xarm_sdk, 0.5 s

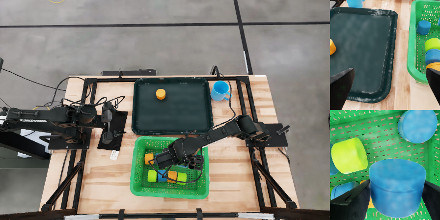R -146 -66 111, -3 -6 -100, -24 -97 6, 51. L 18 201 197, 10 -83 -54, -99 -12 0, 80. Camera -301 4 1036, 42 1 -91, -1 -100 -1
right.set_servo_cartesian([-145.5, -65.8, 110.6, 176.3, 0.8, -13.8])
right.set_gripper_position(541)
left.set_servo_cartesian([18.3, 200.9, 196.6, -179.6, -57.2, -83.4])
left.set_gripper_position(850)

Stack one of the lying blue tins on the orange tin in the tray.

right.set_servo_cartesian([-141.2, -63.3, 130.2, 185.3, -1.3, -3.5])
right.set_gripper_position(403)
left.set_servo_cartesian([18.3, 200.8, 196.7, -179.7, -57.2, -83.4])
